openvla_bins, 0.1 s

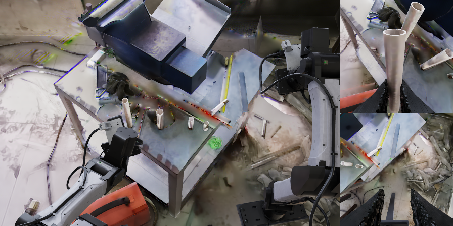R 323 -81 990, -7 8 99, 99 -13 8, 38. L -145 75 1102, -3 -36 93, 95 -30 -9, 17. Camera 1106, 0 -52 -85

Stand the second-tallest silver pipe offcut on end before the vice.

128 128 128 128 128 128 104 135 127 128 142 126 135 0
